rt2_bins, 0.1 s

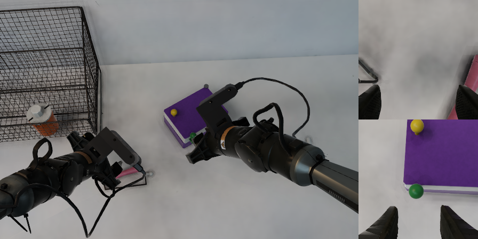R 340 -79 118, 48 31 -82, 54 -84 0, 34. L 333 138 71, 52 -22 -83, -73 -62 -29, 59. Camera 10 -6 783, 49 -3 -87, -6 -100 0

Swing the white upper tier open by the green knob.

0 128 128 128 128 128 128 170 118 129 124 130 145 107 105
